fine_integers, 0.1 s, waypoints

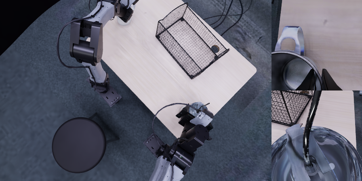R 239 -177 142, 82 19 -54, 22 -97 0, 98. L 371 422 95, 57 3 -82, 5 -100 -1, 10. Camera 13 -14 913, 12 13 -99, 73 -68 0
23908,-17749,14247,-26443,-2986,-14484,9819,37140,42225,9487,-29742,-701,-9409,1024

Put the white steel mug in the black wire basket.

23903,-17701,14274,-26414,-3103,-14511,9820,37697,41575,13997,-29868,-516,-9371,0
